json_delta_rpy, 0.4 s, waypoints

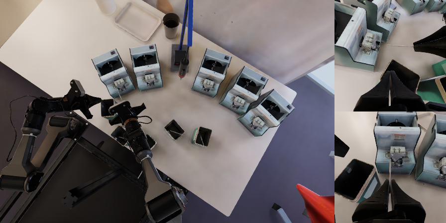R 219 116 152, 38 69 -62, 87 -49 -1, 2. L 171 218 169, 59 -42 -69, -39 -90 21, 0. Camera 171 -138 989, 15 9 -98, 55 -84 1

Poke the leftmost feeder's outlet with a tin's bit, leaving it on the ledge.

{"right": {"position": {"x": 15.3, "y": 1.1, "z": -14.6}, "rotation": {"roll": 0.9, "pitch": -1.2, "yaw": -0.8}, "grip": 0.00}, "left": {"position": {"x": -2.1, "y": 1.2, "z": 17.5}, "rotation": {"roll": 1.0, "pitch": -1.1, "yaw": 0.6}}}
